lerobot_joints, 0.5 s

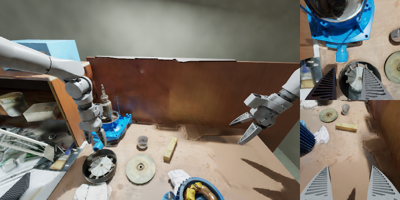R joints 85 -77 -152 -80 39 -4 71, 492 -421 203, 11 40 -91, 96 -27 0, 119. L joints -70 40 147 -81 -144 58 19, 508 306 117, 0 0 -100, -17 -99 0, 79. Base. Camera 45 22 651, 87 -1 -50, -1 -100 0
{"right_j1.pos": 84.6, "right_j2.pos": -77.1, "right_j3.pos": -151.6, "right_j4.pos": -80.2, "right_j5.pos": 39.3, "right_j6.pos": -3.7, "right_j7.pos": 70.8, "right_grip.pos": 99, "left_j1.pos": -69.7, "left_j2.pos": 39.8, "left_j3.pos": 147.4, "left_j4.pos": -81.1, "left_j5.pos": -143.7, "left_j6.pos": 58.2, "left_j7.pos": 18.7, "left_grip.pos": 66, "forward.pos": 0.0, "left.pos": 0.0, "turn_left.pos": 0.0}

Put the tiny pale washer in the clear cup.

{"right_j1.pos": 84.6, "right_j2.pos": -77.1, "right_j3.pos": -151.6, "right_j4.pos": -80.2, "right_j5.pos": 39.3, "right_j6.pos": -3.7, "right_j7.pos": 70.8, "right_grip.pos": 100, "left_j1.pos": -66.6, "left_j2.pos": 47.1, "left_j3.pos": 149.0, "left_j4.pos": -74.2, "left_j5.pos": -143.2, "left_j6.pos": 58.3, "left_j7.pos": 18.7, "left_grip.pos": 67, "forward.pos": 0.0, "left.pos": 0.0, "turn_left.pos": 0.0}
